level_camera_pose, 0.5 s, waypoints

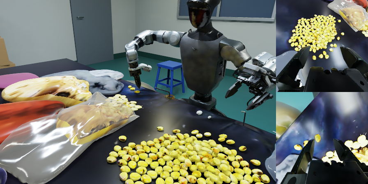R 2 381 1020, 22 98 0, 6 -2 -100, 49. L 326 274 584, -76 59 -27, -37 -5 93, 82. Camera 438, 0 38 92, 100 0 0
R501595505522598500506498400049 L581569396424559473463495593082

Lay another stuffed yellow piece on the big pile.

R498595510517598502509501400050 L581568396
